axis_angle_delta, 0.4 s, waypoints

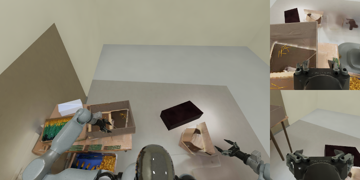R 298 -564 218, 73 39 -56, 49 -87 3, 101. L 389 274 172, 9 -52 -85, -98 -17 0, 62. Camera -60 76 1180, 66 1 -75, 4 -100 2

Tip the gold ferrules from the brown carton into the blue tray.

left position: 0.0 -0.2 -0.7; rotation: 0.35 0.88 0.33 0.3; gripper: 6.1
